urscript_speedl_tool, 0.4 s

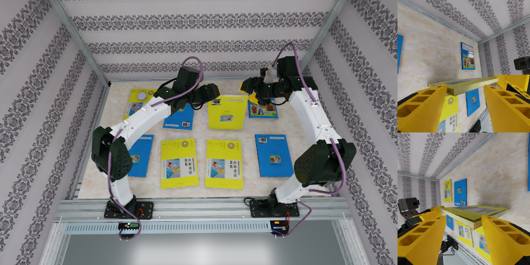R 188 587 516, -63 64 45, 69 72 -6, 60. L 44 601 517, 65 57 50, 71 -70 -11, 60. Camera 848, -1 87 49, 100 1 0

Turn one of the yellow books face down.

speedl(in_tool([0.176, -0.002, 0.066, 0.15, 0.22, -0.33]), a=5) # right
rq_move(116) # right
speedl(in_tool([0.149, -0.004, 0.075, -0.13, 0.24, 0.22]), a=5) # left
rq_move(118) # left
